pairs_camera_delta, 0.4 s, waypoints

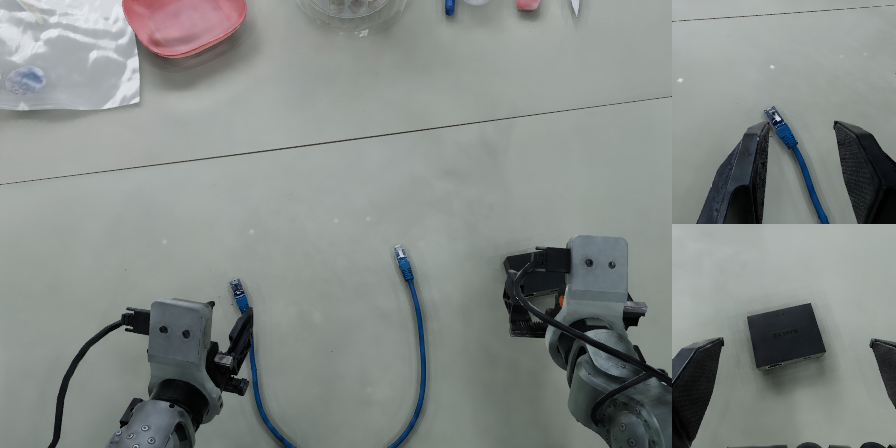R 219 56 725, 4 -42 91, 100 6 -2, 84. L -105 87 709, 25 -59 77, 97 13 -21, 36. Camera 746, 0 -42 -91

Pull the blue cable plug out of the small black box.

done
